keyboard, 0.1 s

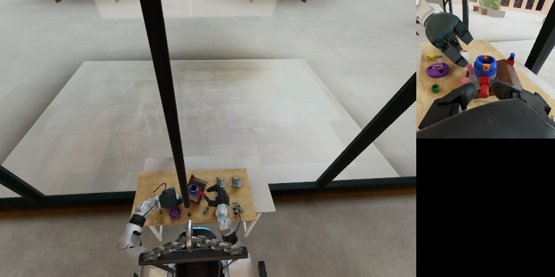R 8 895 413, -88 25 39, 37 -12 92, 23, tips -26 63 125, -26 93 122, -58 39 54. L -170 948 411, 2 86 51, 100 -1 -3, 60, tips 17 42 128, 18 109 127, 46 35 50. Camera 1056, 1 75 66, 100 -1 0

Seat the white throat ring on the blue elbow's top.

R> z6 L> f1 x38 thumb -1 3 0 index -1 -2 0
